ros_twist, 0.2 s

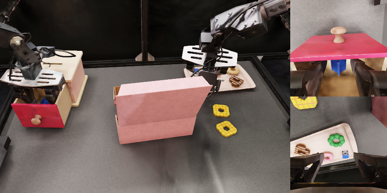R 273 -181 71, 42 -12 -90, 30 95 1, 62. L 172 299 57, 10 -1 -99, 17 99 0, 45. Camera -314 55 530, 73 -6 -69, -8 -100 0

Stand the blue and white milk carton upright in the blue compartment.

right_twist: {linear: {x: 0.013, y: -0.013, z: -0.011}, angular: {x: -0.03, y: 0.03, z: 0.11}}
right_gripper: {position: 0.063}
left_twist: {linear: {x: 0.000, y: 0.000, z: 0.000}, angular: {x: 0.00, y: 0.00, z: 0.00}}
left_gripper: {position: 0.046}
